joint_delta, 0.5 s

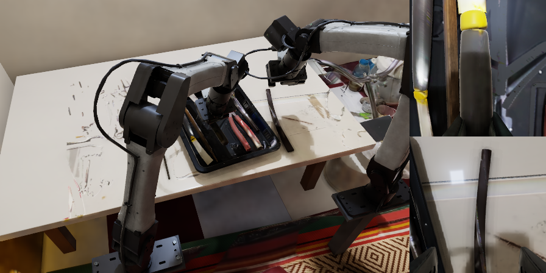R joints 27 96 77 -48 16 33, 372 -186 144, 46 -8 -88, -17 -99 0, 58. L joints -46 115 91 -55 -16 -53, 332 45 87, 33 5 -94, 15 -99 0, 17. Camera -296 232 743, 64 -17 -75, -27 -96 -1

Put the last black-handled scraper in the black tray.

R504509451533486505482 L499506465542501500484
